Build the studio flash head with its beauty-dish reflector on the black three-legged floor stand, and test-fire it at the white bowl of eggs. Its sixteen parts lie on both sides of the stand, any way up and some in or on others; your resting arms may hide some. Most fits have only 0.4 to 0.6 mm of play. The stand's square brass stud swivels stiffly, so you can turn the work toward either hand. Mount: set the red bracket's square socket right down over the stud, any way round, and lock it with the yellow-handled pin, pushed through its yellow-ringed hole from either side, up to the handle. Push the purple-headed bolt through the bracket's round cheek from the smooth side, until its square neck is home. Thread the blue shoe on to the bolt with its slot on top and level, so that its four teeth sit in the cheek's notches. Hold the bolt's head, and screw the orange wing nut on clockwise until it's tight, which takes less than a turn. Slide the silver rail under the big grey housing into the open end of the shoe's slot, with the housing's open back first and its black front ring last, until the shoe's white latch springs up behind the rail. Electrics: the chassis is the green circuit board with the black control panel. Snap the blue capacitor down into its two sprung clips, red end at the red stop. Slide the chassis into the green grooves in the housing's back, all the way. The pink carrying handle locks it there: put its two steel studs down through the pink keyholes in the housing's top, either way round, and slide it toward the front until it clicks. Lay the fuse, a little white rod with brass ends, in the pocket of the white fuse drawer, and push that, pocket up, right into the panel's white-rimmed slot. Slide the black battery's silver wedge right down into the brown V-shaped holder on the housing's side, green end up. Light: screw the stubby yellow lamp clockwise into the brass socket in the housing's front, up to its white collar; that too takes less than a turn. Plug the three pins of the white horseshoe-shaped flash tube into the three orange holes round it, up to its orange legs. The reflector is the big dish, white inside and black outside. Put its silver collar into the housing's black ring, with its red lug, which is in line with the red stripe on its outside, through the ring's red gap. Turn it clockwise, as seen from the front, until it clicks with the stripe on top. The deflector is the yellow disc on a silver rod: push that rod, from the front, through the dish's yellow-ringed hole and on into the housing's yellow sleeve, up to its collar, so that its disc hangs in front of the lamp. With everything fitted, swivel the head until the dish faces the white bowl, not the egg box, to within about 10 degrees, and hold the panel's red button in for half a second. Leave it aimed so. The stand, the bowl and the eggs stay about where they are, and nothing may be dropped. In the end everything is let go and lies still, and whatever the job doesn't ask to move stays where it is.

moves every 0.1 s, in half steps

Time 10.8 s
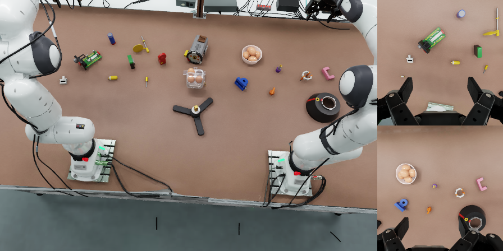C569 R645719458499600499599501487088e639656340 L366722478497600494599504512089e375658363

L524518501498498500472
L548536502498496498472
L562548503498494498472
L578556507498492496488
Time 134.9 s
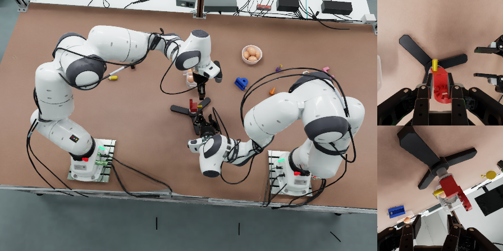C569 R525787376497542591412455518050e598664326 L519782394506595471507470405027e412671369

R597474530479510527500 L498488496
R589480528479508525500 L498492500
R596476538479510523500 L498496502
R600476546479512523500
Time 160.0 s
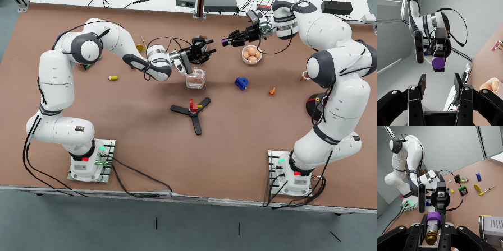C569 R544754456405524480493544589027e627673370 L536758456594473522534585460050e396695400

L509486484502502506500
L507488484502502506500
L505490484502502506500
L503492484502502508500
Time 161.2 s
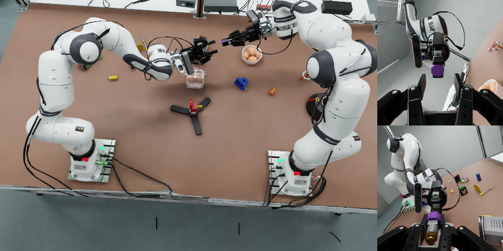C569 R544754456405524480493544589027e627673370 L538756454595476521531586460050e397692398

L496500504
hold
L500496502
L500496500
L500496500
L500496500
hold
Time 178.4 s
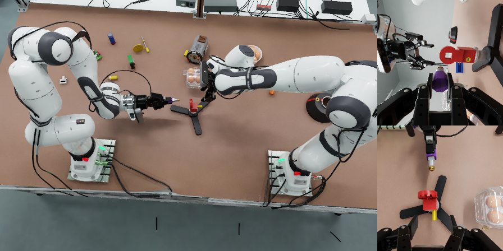C569 R518780394459591494500506600060e619657333 L481784390600499506502600495027e379670383

R453558466513494477500 L541540476514506505490
R455558476513494477500 L552532490512506504490
R453556484511494478500 L558524500510502502490
R458550498509496484500 L558518508506500502490
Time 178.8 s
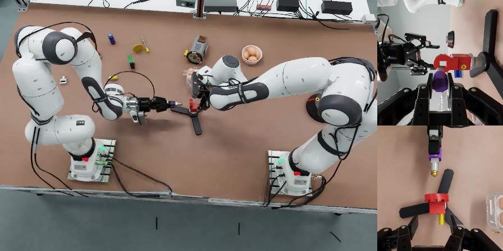C569 R515789388470595497497502600060e614659336 L485787387600500502500600499027e381673386

R462546508508496490500 L556516510
R469542515506498496500 L546514508
R475538517 L534512507
R477532515 L524512507
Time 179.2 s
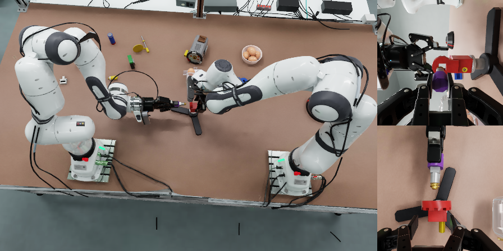C569 R512795388473596498497502600060e609662340 L489787387600500502500600500027e383674387

R476528511 L520512507
R476524509 L520512507
R476522509 L520512507
R478514509 L518512505e497522522
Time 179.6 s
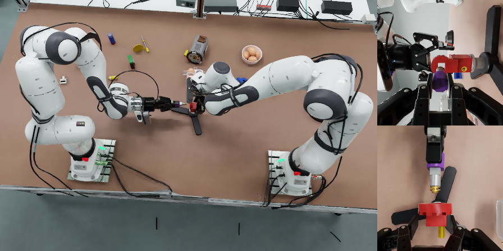C569 R511799388473596497497502600060e607663342 L491788388600501502499600500027e383674387

R480508511 L514508501
R482502511 L506506502
R484500511
R484500509506500500460 L496498504
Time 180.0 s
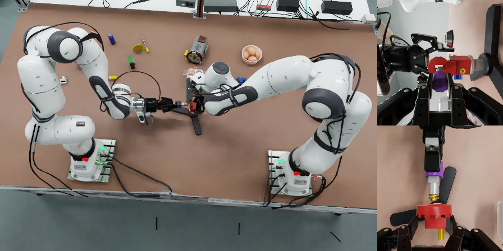C569 R511800389473596498497501600060e606664343 L493790387600501503499600500027e384677390

R484500509506500500460 L494496502
R486500507504500500460 L494496502
R490502502502498500460 L494496502
R494502502500498500463 L494496502
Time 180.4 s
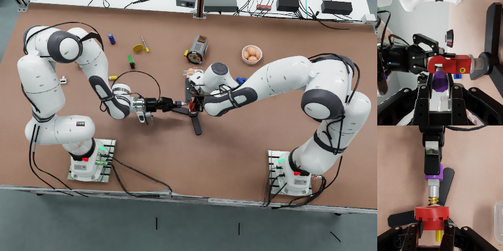C569 R510799389474596500497500600037e605664343 L492790388600500503500600500027e383677390

R494502502500500500463 L494496498
R494502502500500500463 L496496496
R494502502 L496496494
R494502502 L496496494
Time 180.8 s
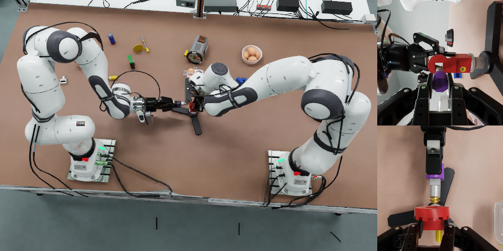C569 R510799389474596500497499600037e605664343 L492789388600500504500600500027e383677390

R494502502 L496498494
R494502502 L496498496
R494502502 L498496498
R494502502 L498496500
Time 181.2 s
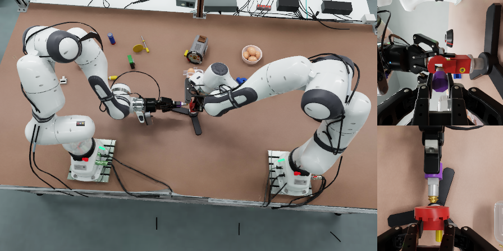C569 R510799389474596500497499600037e605664343 L492790388600501504499600500027e383677390

R494502502 L498496500
R494502502 L498496500
R498510500 L498496500
R500518498498498498490
R504524496
R506530494498498496490
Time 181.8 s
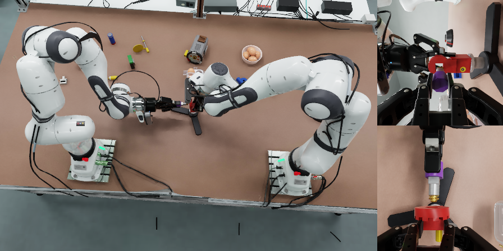C569 R510799389474596500497499600037e605664343 L492789388600501503499600501027e383676389

R508534494496498496490
R510540492496498494490
R512544490496498494490
R513550487494498492490
R513550487494498492490
R513550487494498492490
R513550487494498494490
R513550487494498494490
R513550487494498494490
R513550487494498494490
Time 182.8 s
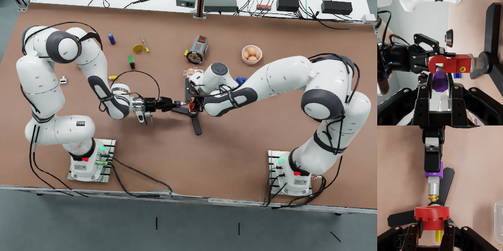C569 R510799389474597500497499600037e605664343 L492789388600501503499600501027e383676389

R513550487494498494490
R513550487494498494490
R513550487494498494490
R513550487494498494490 L506498498502500498490
R513550487494498494490 L508498498
R513550487494498494490 L512500498
R513550487494498494490 L514502497
R513550487494498494490 L516502499
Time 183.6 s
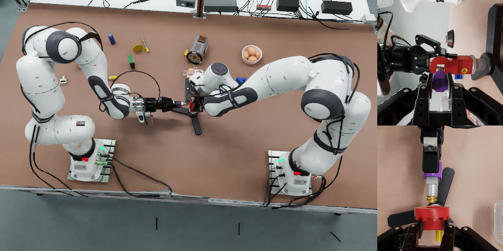C569 R510799389474597500497499600037e605664343 L492788387600500503500600501027e383676389

R513550487494498494490 L516504501
R513550487494498494490 L518504503
R513550487494498494490 L520506505
R513550487494498494490 L520508505
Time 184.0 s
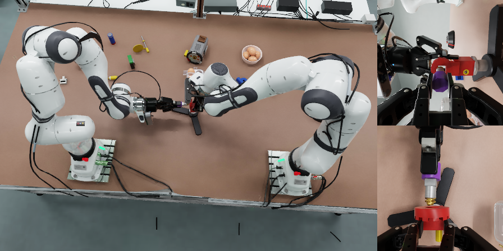C569 R510799389474597500497499600037e605664343 L493788387600500502500600501027e383676389

R513550487494498494490 L518508505
R513550487494498494490 L516510505
R513550487494498494490 L514510505
R513550487494498494490 L514512505
R513550487494498494490 L514512505
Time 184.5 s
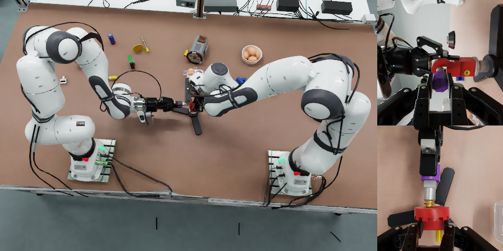C569 R510799389474597500497499600037e605664343 L494787387600499502501600501027e383676389

R513550487494498494490 L514512505
R513550487494498494490 L512512506
R513550487494498494490 L512512506
R513550487494498494490 L512512506
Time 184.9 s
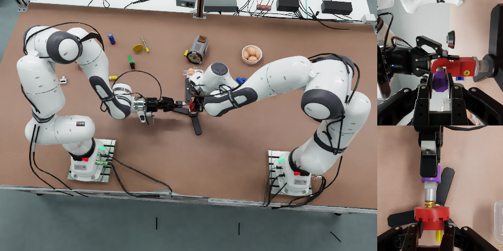C569 R510799389474597500497499600037e605664343 L494788387600500502500600501027e384676389

R513550487494498494490 L510510506
R513550487494498494490 L506508504
R513550487494498494490 L506508504
R513550487494498494490 L512508502
R513550487494498494490 L518508499
R513550487494498494490 L516514495504500502490
R513550487494498494490 L514520491508500504490
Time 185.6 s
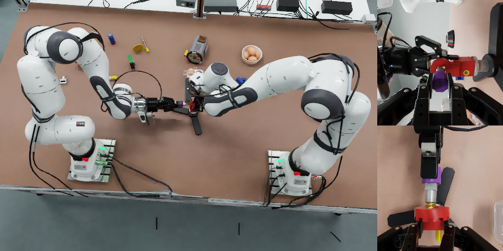C569 R510799389474597500497499600037e605664343 L494788387600500503500600502027e384676389

R513550487494498494490 L512520506504498504490
R513550487494498494490 L511520522498494504490
R513550487494498494490 L511506532492492498490
R513550487494498494490 L507492536490492494490
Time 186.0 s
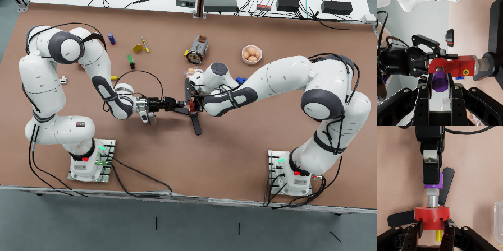C569 R510799389474597500497499600037e605664343 L496789388600500504499600503027e385677390

R513550487494498494490 L507484518492496492490
R513550487494498494490 L508476500498500490490
R513550487494498494490 L505486482504504494490
R513550487494498494490 L505496464508508498490
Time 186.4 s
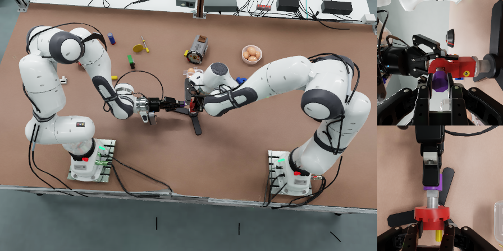C569 R510799389474597500497499600037e605664343 L497789388600500504500600502027e385677390

R513550487494498494490 L499510470506506502490
R513550487494498494490 L493522476500504506490
R513550487494498494490 L492522494494500504490
R513550487494498494490 L490520508490498504490
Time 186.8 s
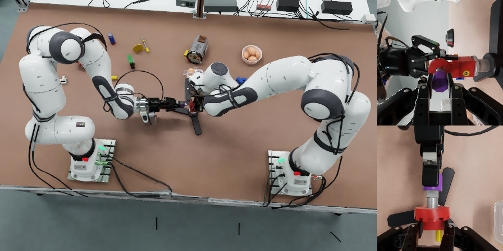C569 R510799389474597500497499600037e605664343 L497789388600500504500600503027e385677390

R513550487494498494490 L489520518488494504490
R513550487494498494490 L489520520488494504490
R513550487494498494490 L493508518494496500490
R513550487494498494490 L497496516500496498490
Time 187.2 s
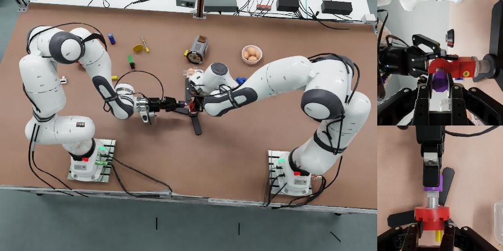C569 R510799389474597500497499600037e605664343 L497789388600500504500600501027e386677390

R513550487494498494490 L496498510
R513550487494498494490 L496500504502498498490
R513550487494498494490 L496500498
R513550487494498494490 L496500498502500498490
R513550487494498494490 L496500498
R513550487494498494490 L496500498
R513550487494498494490 L496502498
R513550487494498494490 L496502498
R513550487494498494490 L494502498
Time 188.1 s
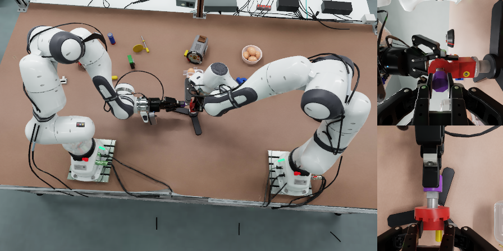C569 R510799389474597500497499600037e605664343 L497789388600500504500600502027e386678390

R513550487494498494490 L494500500
R513550487494498494490 L494500500
R513550487494498494490 L494500500
R513550487494498494490 L494500500
